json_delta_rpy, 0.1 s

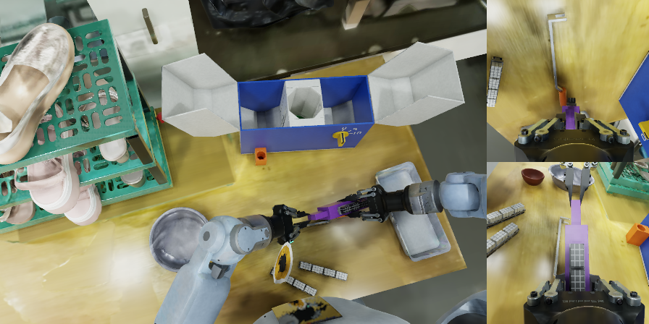R 288 -228 68, 21 73 -65, 97 -5 25, 32. L 278 -121 128, 8 -71 -70, 97 -10 21, 14. Camera 170 71 1178, 26 -7 -96, -26 -97 0

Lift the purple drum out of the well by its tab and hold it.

{"right": {"grip": 0.00}, "left": {"grip": 0.00}}
